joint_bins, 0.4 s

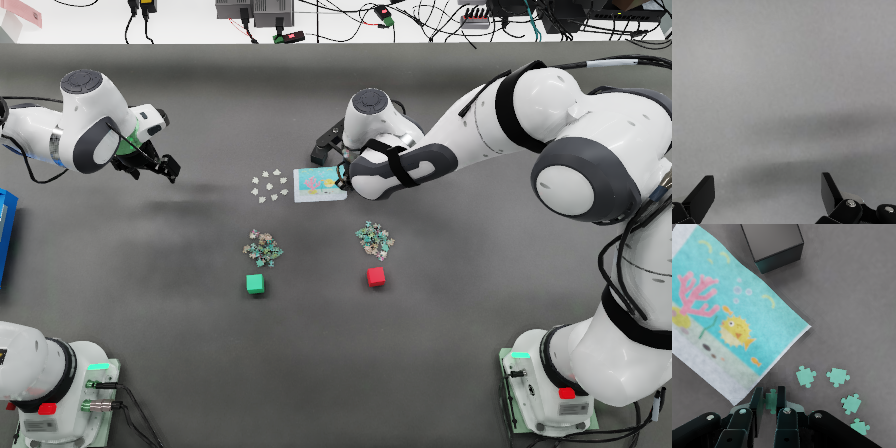R joints 28 36 12 -112 -13 148 6, 467 -106 24, 3 4 -100, 70 -71 -1, 16. L joints -2 10 -12 -142 5 152 -11, 459 396 83, 0 0 -100, -14 -99 0, 89. Camera -80 -29 1024, 40 -3 -92, -3 -100 2

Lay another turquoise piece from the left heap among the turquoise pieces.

129 129 127 128 128 129 128 45 128 128 128 128 128 128 128 255
